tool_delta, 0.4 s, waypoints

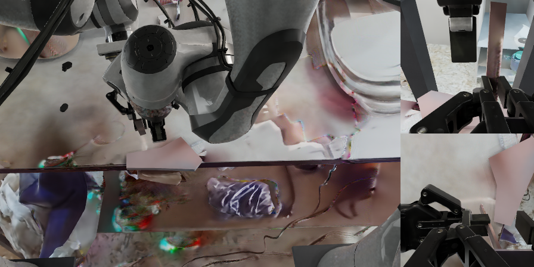R -84 667 463, -8 94 32, 20 33 -92, 61. L -123 710 479, 22 37 -90, -97 3 -22, 16. Camera 833, 2 84 54, 100 -3 0

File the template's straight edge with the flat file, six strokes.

R503500495500500500501 L499476499498503497484
